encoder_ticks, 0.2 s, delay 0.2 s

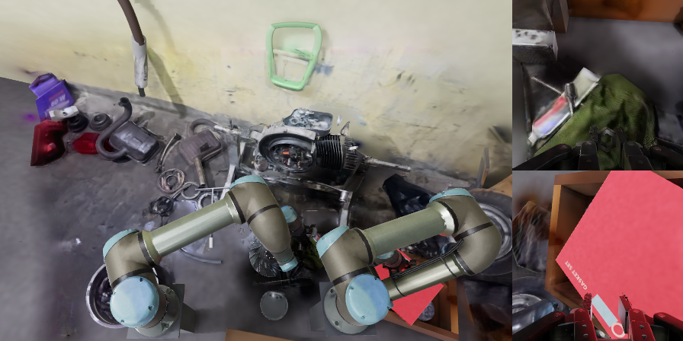R joints 18 -1 132 -257 -105 -70, 182 -667 214, -8 -61 -79, 10 78 -61, 32. L joints 26 -3 81 -189 -110 -140, 334 -281 84, -18 -44 -88, -95 30 4, 20. Camera -114 -8 1547, 52 -1 -85, -1 -100 0
2248,2038,3549,-878,851,1256,32,2344,2018,2971,-102,793,451,20

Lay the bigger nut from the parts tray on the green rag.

2248,2038,3549,-878,851,1256,32,2343,2026,2961,-99,794,450,0
